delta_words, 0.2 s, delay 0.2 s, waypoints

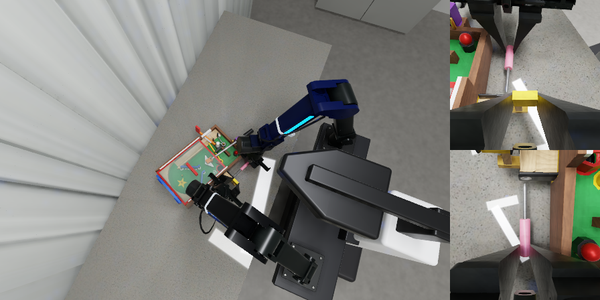R 100 934 208, -20 96 -20, -69 1 72, 12. L 44 890 120, 53 72 45, 70 -7 -71, 25. Camera 962, 0 96 28, 100 0 0

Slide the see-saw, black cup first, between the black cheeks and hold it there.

R left 1 up 1 tipaway 0 close 3 L near 1 close 25
